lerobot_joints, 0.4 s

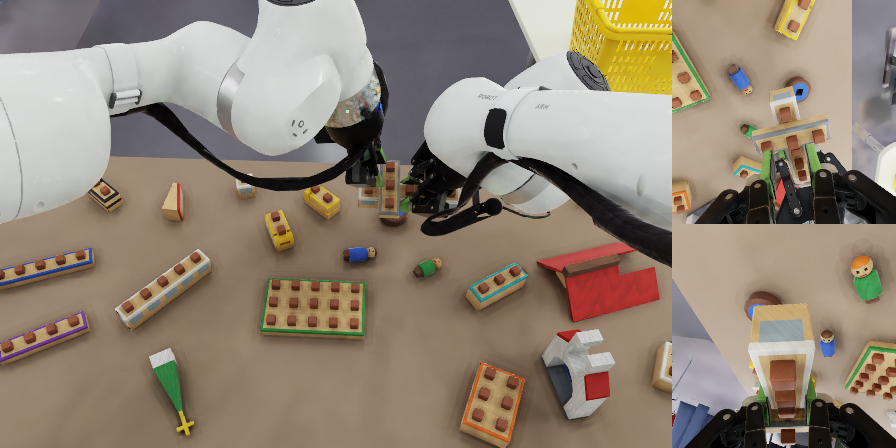R joints 14 12 7 -119 42 148 77, 600 -117 119, 21 49 -85, -97 2 -23, 32. L joints -28 20 -11 -93 2 134 -121, 578 -64 198, 22 -26 -94, 96 -9 25, 31. Camera 12 -32 778, 62 3 -78, 4 -100 0
{"right_j1.pos": 14.2, "right_j2.pos": 11.9, "right_j3.pos": 7.2, "right_j4.pos": -118.6, "right_j5.pos": 41.8, "right_j6.pos": 148.0, "right_j7.pos": 77.4, "right_grip.pos": 37, "left_j1.pos": -28.3, "left_j2.pos": 20.2, "left_j3.pos": -11.5, "left_j4.pos": -92.9, "left_j5.pos": 1.6, "left_j6.pos": 133.5, "left_j7.pos": -121.2, "left_grip.pos": 36}

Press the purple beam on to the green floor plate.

{"right_j1.pos": 15.2, "right_j2.pos": 11.9, "right_j3.pos": 8.0, "right_j4.pos": -119.7, "right_j5.pos": 43.6, "right_j6.pos": 151.8, "right_j7.pos": 78.6, "right_grip.pos": 0, "left_j1.pos": -28.6, "left_j2.pos": 21.2, "left_j3.pos": -11.3, "left_j4.pos": -92.5, "left_j5.pos": 1.8, "left_j6.pos": 134.4, "left_j7.pos": -122.0, "left_grip.pos": 35}
